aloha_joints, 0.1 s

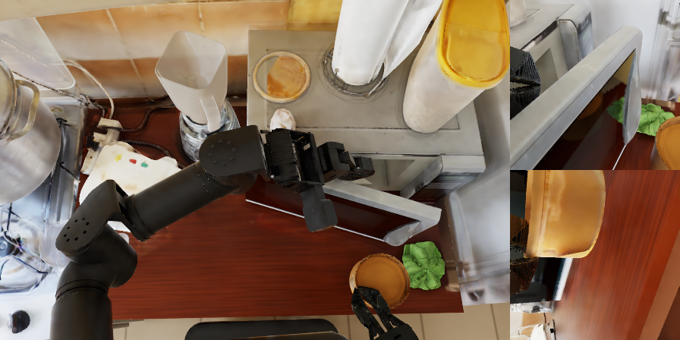R joints -44 -90 131 -137 152 27 51, 210 -207 128, 80 33 -50, -39 92 -3, 4. L joints -65 16 -70 -88 -26 -17 -49, 442 -223 255, 10 -76 -64, -10 63 -77, 0. Camera 164 22 1084, 33 -1 -94, -3 -100 0
[-1.139, 0.283, -1.227, -1.538, -0.453, -0.295, -0.861, 0.00, -0.773, -1.566, 2.292, -2.389, 2.655, 0.465, 0.893, 0.04]

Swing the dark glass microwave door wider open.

[-1.150, 0.289, -1.239, -1.545, -0.449, -0.289, -0.858, 0.00, -0.753, -1.785, 2.291, -2.284, 2.649, 0.641, 0.664, 0.00]
